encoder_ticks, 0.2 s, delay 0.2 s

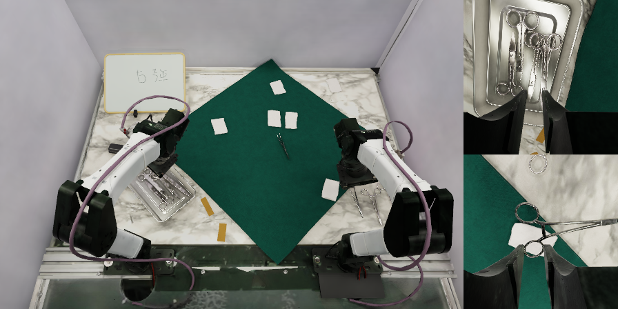R joints 5 79 54 -64 24 94, 222 -323 79, 2 -41 -91, -100 -2 -2, 26. L joints -23 82 63 -64 -27 -74, 252 250 110, 27 38 -89, 80 -60 -1, 22. Camera -172 45 946, 49 -1 -87, -1 -100 1
2106,2952,2657,1315,2324,3118,26,1784,2976,2760,1325,1743,1208,22

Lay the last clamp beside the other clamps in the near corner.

2024,2956,2526,1417,2359,3132,15,1784,2976,2760,1325,1743,1208,21
